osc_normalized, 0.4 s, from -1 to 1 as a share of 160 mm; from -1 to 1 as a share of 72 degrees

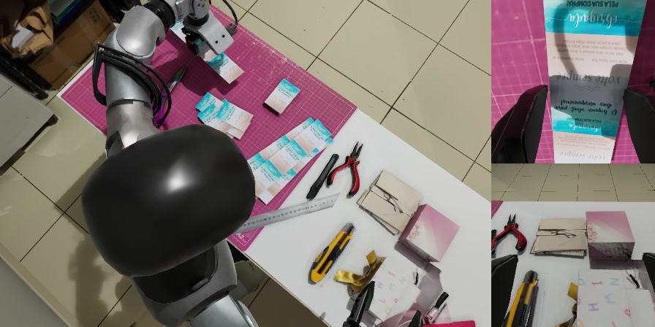R 242 -268 168, 86 42 -28, 42 -91 -7, 82. L 238 401 49, 0 -1 -100, -98 -22 0, 49. Camera 80 -55 748, 13 21 -97, 85 -52 0

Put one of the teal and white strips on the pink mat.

[0.000, 0.000, 0.000, 0.000, 0.000, 0.000, -1.00, -0.013, 0.003, -0.148, -0.001, -0.004, 0.005, -0.05]
